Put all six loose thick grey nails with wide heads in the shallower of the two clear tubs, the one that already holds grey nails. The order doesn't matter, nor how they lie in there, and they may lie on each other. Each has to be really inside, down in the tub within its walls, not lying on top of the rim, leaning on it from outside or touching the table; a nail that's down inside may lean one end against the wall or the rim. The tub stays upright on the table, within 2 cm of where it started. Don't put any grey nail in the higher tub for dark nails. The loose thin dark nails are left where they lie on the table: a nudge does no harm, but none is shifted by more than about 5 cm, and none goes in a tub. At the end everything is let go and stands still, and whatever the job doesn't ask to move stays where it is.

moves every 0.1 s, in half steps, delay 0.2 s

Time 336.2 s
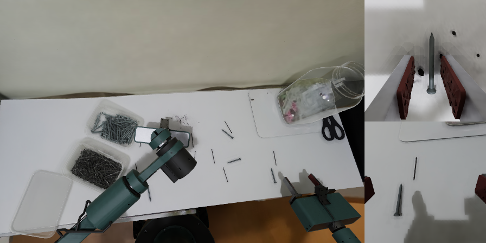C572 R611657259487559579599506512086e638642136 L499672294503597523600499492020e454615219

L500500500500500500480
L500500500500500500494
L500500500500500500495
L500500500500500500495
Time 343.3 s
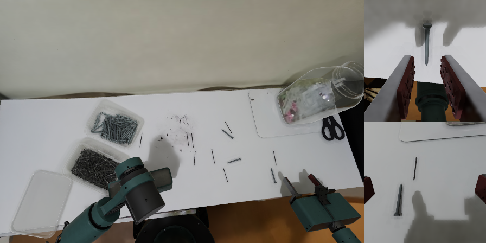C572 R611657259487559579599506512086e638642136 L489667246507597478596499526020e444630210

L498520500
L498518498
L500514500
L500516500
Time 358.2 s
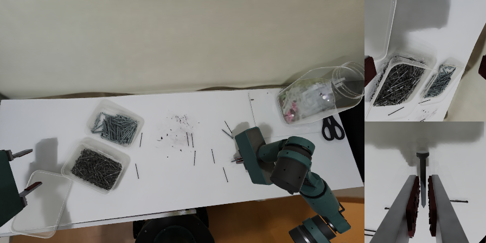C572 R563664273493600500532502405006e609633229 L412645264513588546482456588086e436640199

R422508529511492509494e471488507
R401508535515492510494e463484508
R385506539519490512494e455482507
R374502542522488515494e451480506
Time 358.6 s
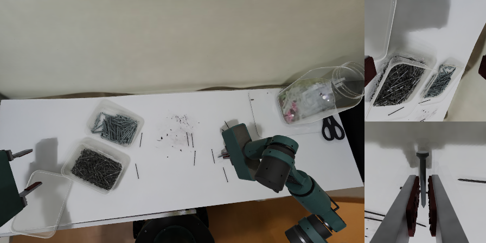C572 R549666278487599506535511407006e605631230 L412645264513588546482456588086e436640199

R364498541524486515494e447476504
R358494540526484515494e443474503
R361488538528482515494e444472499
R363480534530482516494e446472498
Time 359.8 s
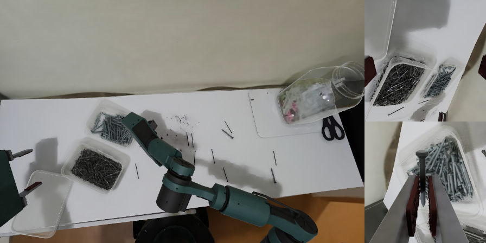C572 R469653297446570548549572450006e573615229 L412645264513588546482456588086e436640199

R490494501e494496497
hold
hold
hold
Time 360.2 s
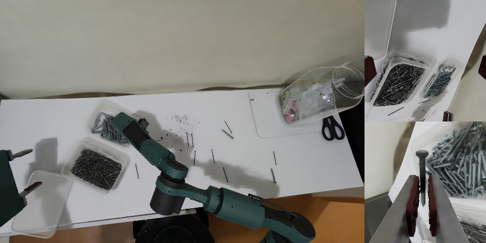C572 R466652297445567549549574454006e571614228 L412645264513588546482456588086e436640199

hold
R500510498
R500520498
R500524500
R500524500
R500524500
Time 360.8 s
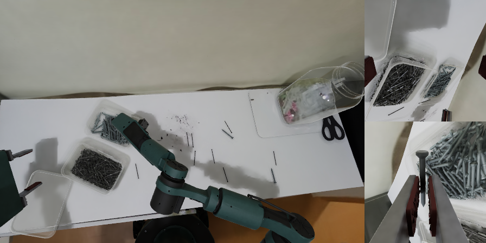C572 R466655297444567549549574454006e571614228 L412645264513588546482456588086e436640199

R500524500
R500524500e492512483
R500524500e492512483
R498522498
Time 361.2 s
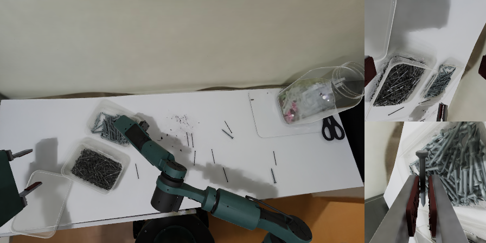C572 R466660297444567549550574455006e570616226 L412645264513588546482456588086e436640199

R500520500
R500514500
R500508500500500500514
R500504500500500500514
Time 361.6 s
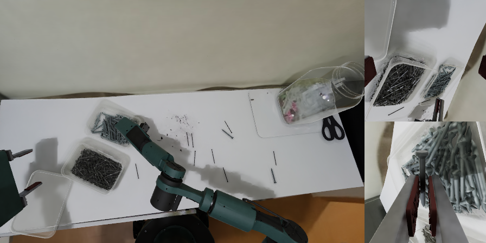C572 R466664297444567549549574454006e569617224 L412645264513588546482456588086e436640199

R500490500500500500508
R500476500
R500472500
R500472500
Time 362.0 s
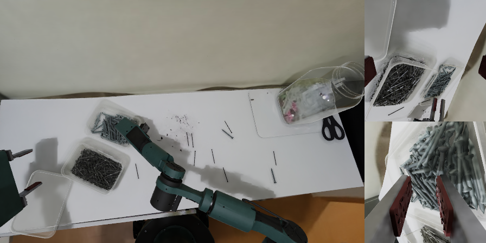C572 R466662297444567549549574455020e569617224 L412645264513588546482456588086e436640199

R500474500
R500474500
R500484500
R500496500e495504491
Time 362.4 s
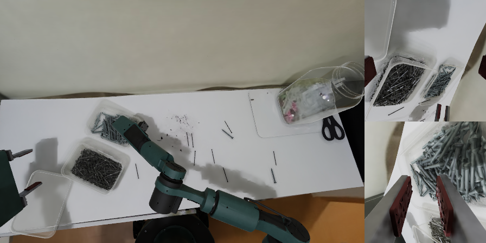C572 R466656297444567549549574455020e569616225 L412645264513588546482456588086e436640199

Re495506491
hold
hold
hold
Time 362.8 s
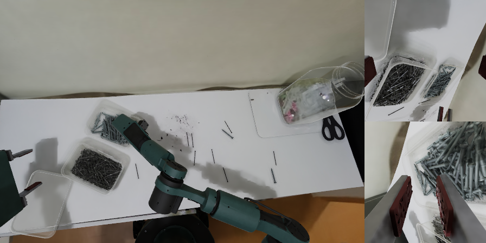C572 R466655297444567549549574455020e569616225 L412645264513588546482456588086e436640199

R508502503498504500500e504504500
R529510507488514503500e514510504
R559518515475526507500e527518509
R588526520465536508500e539524511
R612530521459546509500e547530511
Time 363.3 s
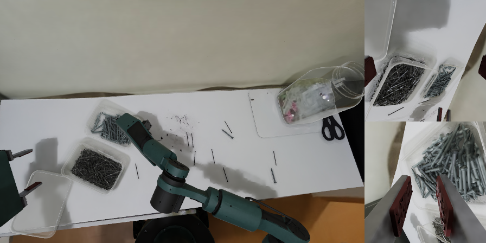C572 R470657298447569549544572446020e571617225 L412645264513588546482456588086e436640199

R633528519454554511500e555534510
R651526518452558513500e561536509
R662520513452562513500e566536506
R668516507454564511500e566532504
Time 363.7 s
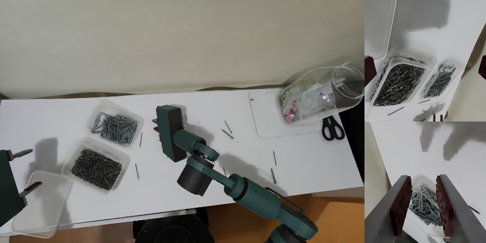C572 R496663302458581541512550414020e581624228 L412645264513588546482456588086e436640199

R667512497459562509500e564530499
R660506490463558508500e561528497
R645502487467552506500e553522496
R621502484473544505500e545518495
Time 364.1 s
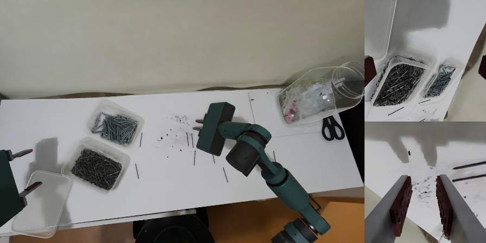C572 R536666302469591528460514410019e596631228 L412645264513588546482456588086e436640199

R590500486481532504500e535514494
R552500490490518501500e521508496
R519500496498506500500e506504499
hold
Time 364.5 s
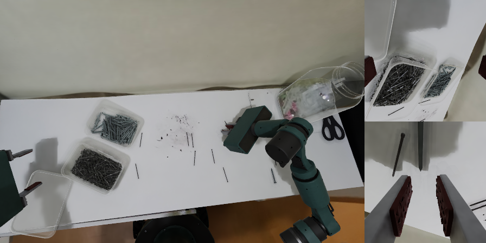C572 R557666300473594521438500422019e604635227 L412645264513588546482456588086e436640199

hold
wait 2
R496508502
R494516503
R495518505
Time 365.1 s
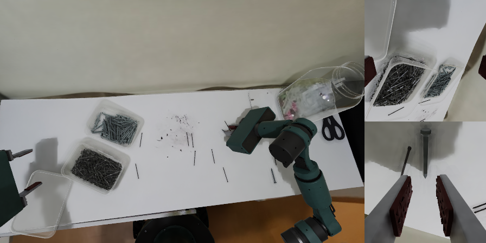C572 R557666299473594522438500422019e605635227 L412645264513588546482456588086e436640199

R495518505500502500500
R496512502
R498512500
R500514500
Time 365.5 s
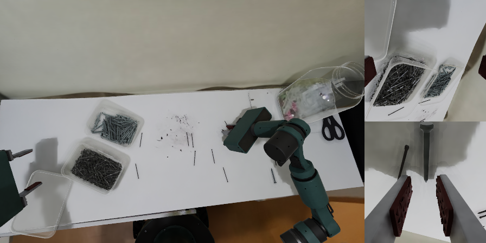C572 R556670300473594522437500422019e604636226 L412645264513588546482456588086e436640199

R500510500
R500508500
R500510500
R502506500500500500480
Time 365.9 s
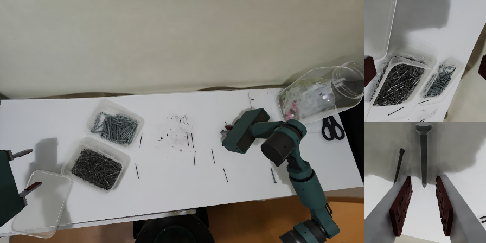C572 R555672300473594522437500422019e604636225 L412645264513588546482456588086e436640199

R500502500500500500480
R500500500500500500495
hold
hold
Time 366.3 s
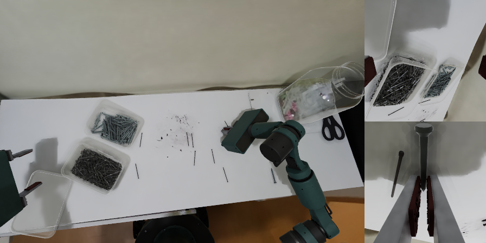C572 R555673300473594522437500422004e604636225 L412645264513588546482456588086e436640199

R500488500
R500476498
R500472500
R500478500
R500490500
hold
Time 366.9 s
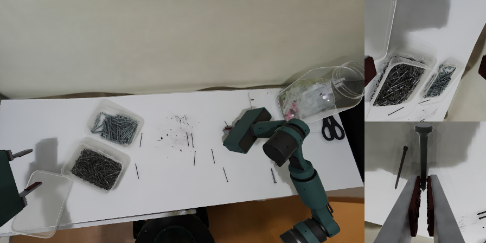C572 R556669300474594522437501422004e604635226 L412645264513588546482456588086e436640199

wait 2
R488500503e496498502
R457498507504498502496e485492504
R416496512509494507496e475490505
R378494514515490510496e463484506
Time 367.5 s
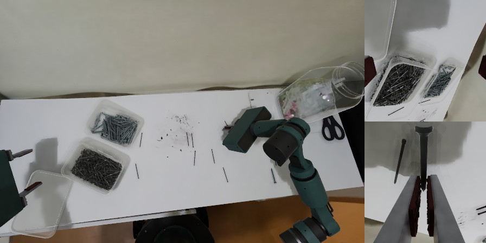C572 R553668301473594522437501422004e603634227 L412645264513588546482456588086e436640199

R352490509519488512496e453478505
R333484501518486514496e445474506
R322482493520486516496e441468505
R319476485522486517496e439468501
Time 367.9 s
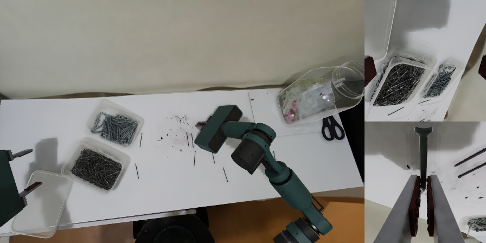C572 R520666303462587532444505417004e593630228 L412645264513588546482456588086e436640199

R326474474522484517496e438466497
R339470467520484518496e442468493
R355470465518486518496e449468492
R377468466518486518496e455472491
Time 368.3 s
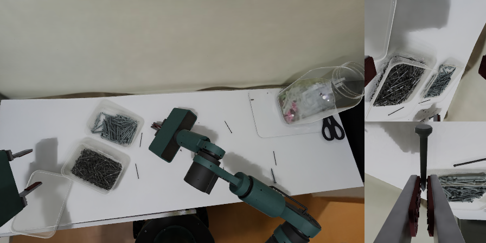C572 R482660298446574540452512413004e580623228 L412645264513588546482456588086e436640199

R403472467515488514496e463478490
R431480474509492509496e471482491
R459486485505494507496e483490494
R487494494e496496500
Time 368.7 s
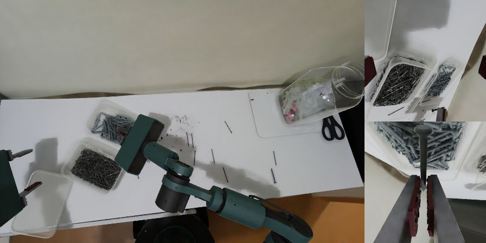C572 R460654291435564542458516411004e572618226 L412645264513588546482456588086e436640199

hold
hold
hold
hold
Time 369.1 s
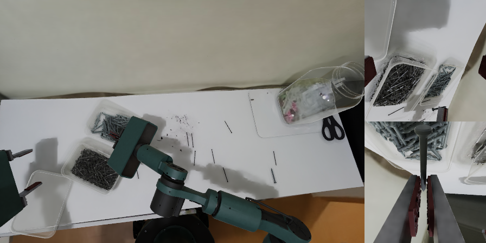C572 R459654290434562542459516410004e571617226 L412645264513588546482456588086e436640199

R500510500
R500518500
R500520500
R500520500
R500522500
R500522500
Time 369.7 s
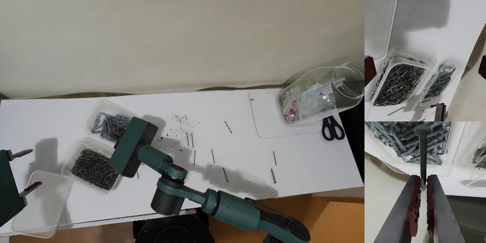C572 R459657291434562542458516411004e570617225 L412645264513588546482456588086e436640199

R498520500
R498520498
R500514498500500500516
R500506500500500500516
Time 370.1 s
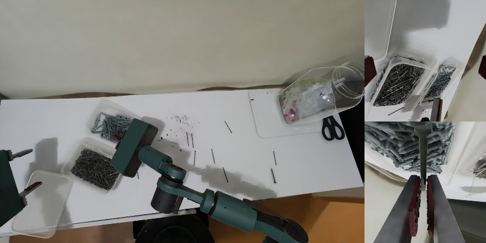C572 R459662291434562542458516411004e570618224 L412645264513588546482456588086e436640199

R500490500500500500509
R500478500
R500474500
R500472500e498500498
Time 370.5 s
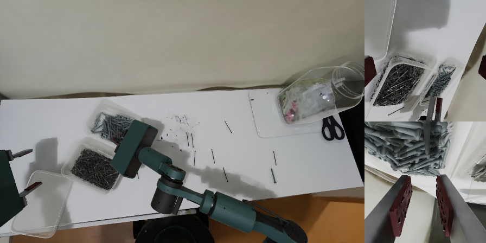C572 R458662290434562542458516410020e570618223 L412645264513588546482456588086e436640199

R500472500e496500498
R500484500
R500482500
R500476500
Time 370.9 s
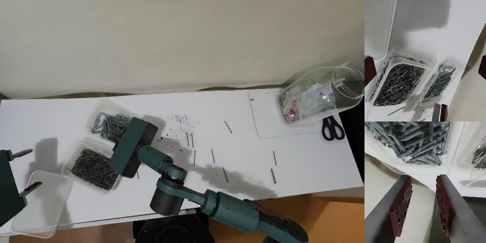C572 R459656291434562542458516411020e570618224 L412645264513588546482456588086e436640199

R500472500
R500472500
R500472500
R500484500
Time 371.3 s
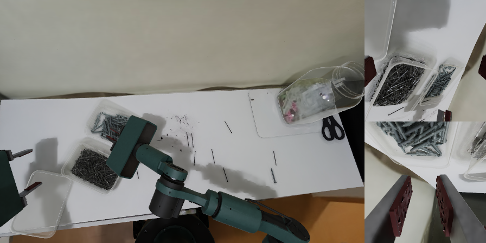C572 R458650290434562542459516410020e570617225 L412645264513588546482456588086e436640199

R500496500
hold
hold
hold
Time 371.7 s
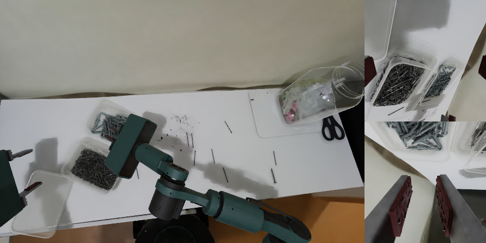C572 R458648290434562542459516410020e570616226 L412645264513588546482456588086e436640199

R506502503500502498500e502502500
R522510505494506497500e510506503
R542520505486510496500e519514506
R564530507480514496500e529520507
R584536508475518493500e539524511
R604540506471522491500e547528510
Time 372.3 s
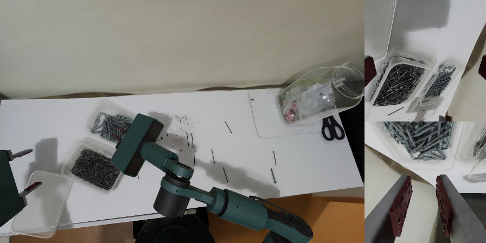C572 R467651291439568541453509413020e574618227 L412645264513588546482456588086e436640199

R621540502469524490500e555532508
R635540496467526490500e564534507
R650536489465528488500e570536504
R663532485465530486500e572534500
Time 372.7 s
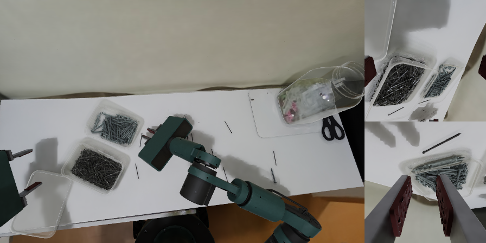C572 R493660292451581533437493422020e586625229 L412645264513588546482456588086e436640199

R672526478467532486500e577534495
R677518468470530484500e580534491
R682512461472530483500e578530487
R680504457476530481500e578526483
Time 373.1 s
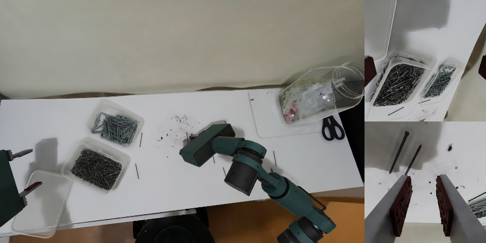C572 R525665288465591522422484440020e600631229 L412645264513588546482456588086e436640199

R675498452478528481500e575522482
R665494447482528482500e571518480
R653490445484526482500e565514479
R637488447486520482500e557510480
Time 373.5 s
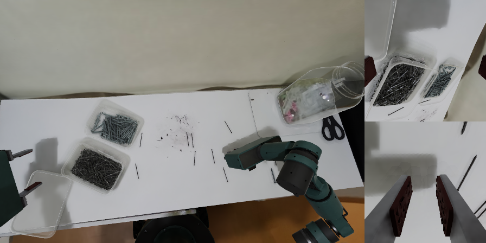C572 R568665276484598509407488465020e617637225 L412645264513588546482456588086e436640199

R616486453490518485500e548508481
R593486460493516487500e538506484
R568490470495510489500e527502489
R538494482497506494500e517500494
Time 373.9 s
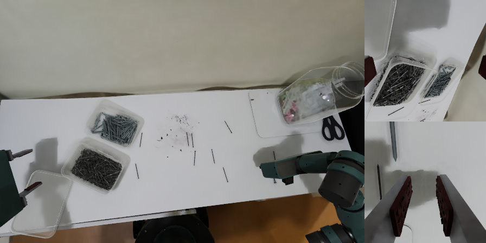C572 R594662266497600502402497479020e628639221 L412645264513588546482456588086e436640199

R513498493e506500499
hold
hold
hold
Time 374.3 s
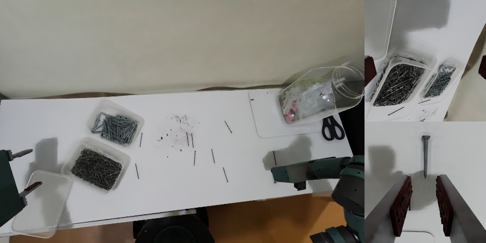C572 R598661264499600501402500482020e631639220 L412645264513588546482456588086e436640199

hold
R500508498
R500518496
R501522492
R501522492
R501520494
R501520494
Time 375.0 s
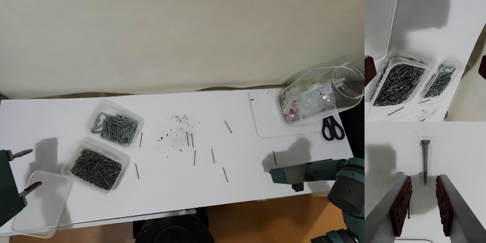C572 R599666262499600500401499483020e632641217 L412645264513588546482456588086e436640199

R503520492
R503520492
R500520496
R500520500
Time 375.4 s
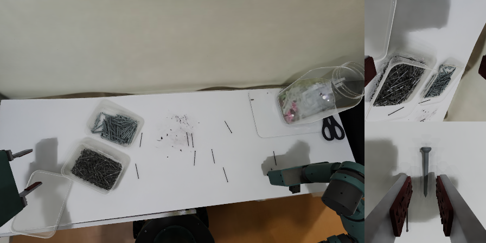C572 R599670261499600500401499483020e634643214 L412645264513588546482456588086e436640199

R500516500
R500510498
R500504500500500500480
R500502500500500500480
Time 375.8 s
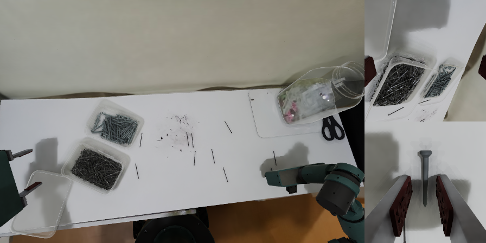C572 R599673261499600501402499483020e634643212 L412645264513588546482456588086e436640199

R500500500500500500494
R500500500500500500494
R500500500500500500494
R500488500
R500476500
R500472502
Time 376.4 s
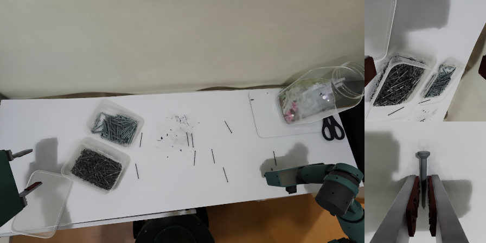C572 R599673260499600500402499483006e634643212 L412645264513588546482456588086e436640199

R500472502
R500474500
R500474500
R500472500
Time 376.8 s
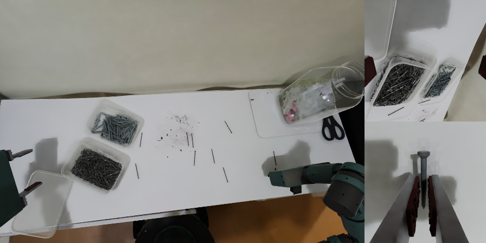C572 R599667260500600500402500483006e633642215 L412645264513588546482456588086e436640199

R500472500
R500472502
R500472502
R498484500
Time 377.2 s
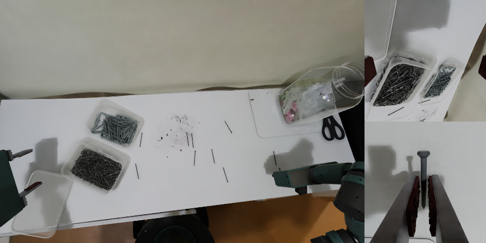C572 R599661260500600500402500483006e632640218 L412645264513588546482456588086e436640199

Re509494505
Re512496503
hold
hold
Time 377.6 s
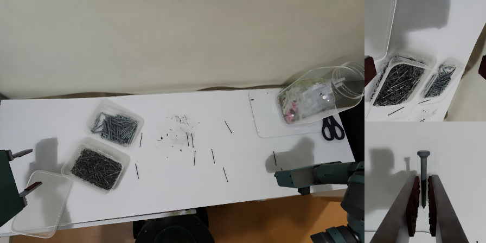C572 R599659260499600500402499483006e631639220 L412645264513588546482456588086e436640199

hold
R494502503e498500502
R472506513502502504494e489498505
R443510526501504510494e479498510
R415514534502504514494e468494516
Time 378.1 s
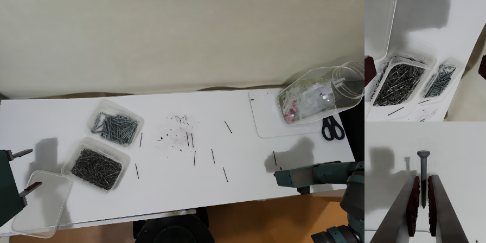C572 R598659261499600501401499483006e631639221 L412645264513588546482456588086e436640199

R392516542502506518494e458492517
R372518546502508520494e447490522
R354518547503508523494e441486523
R341516548503510523494e435482523
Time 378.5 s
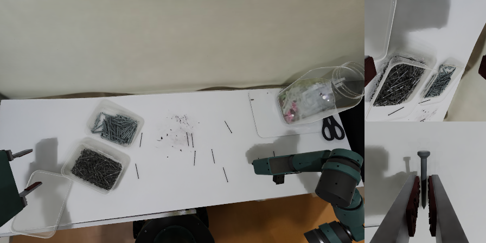C572 R574663271485599503402485489006e622637225 L412645264513588546482456588086e436640199

R334512545503512525494e431478524
R330508543505512525494e427474520
R330504541505514523494e425470518
R333500537505514523494e424466515
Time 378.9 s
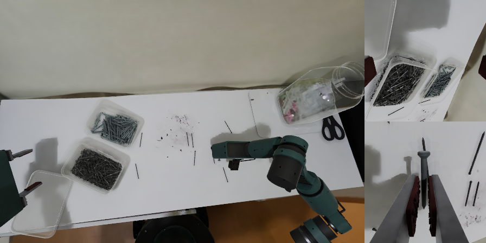C572 R537666281467594508406467497006e607632229 L412645264513588546482456588086e436640199

R339496532505514523494e426466512
R350492529507514523494e429464506
R364488526508512521494e433464502
R379484522508512519494e438464499
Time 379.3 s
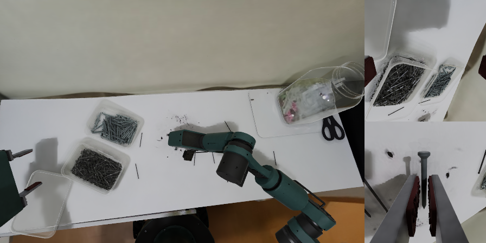C572 R506665288454587515412453505006e593626232 L412645264513588546482456588086e436640199

R393480522510512519494e444466496
R409478520510510517494e450470494
R426480516509508513494e457472493
R440482511507506511494e464476494
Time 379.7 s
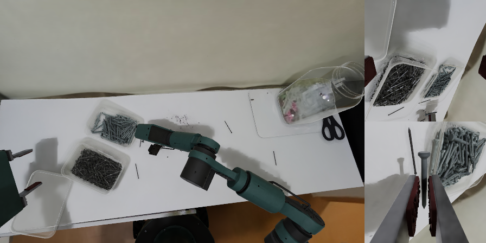C572 R481662293443578526421439510006e581619231 L412645264513588546482456588086e436640199

R459484507505504509494e476482495
R477490503e486490496
R492496501e494496499
hold
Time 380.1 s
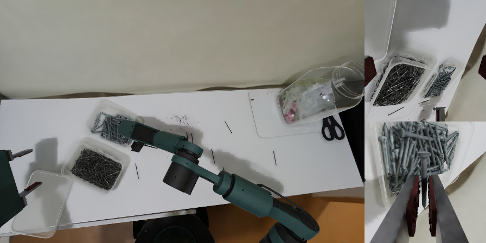C572 R470658295439573532426433511006e574615230 L412645264513588546482456588086e436640199

hold
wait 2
R500512500
R500524500
R500516500
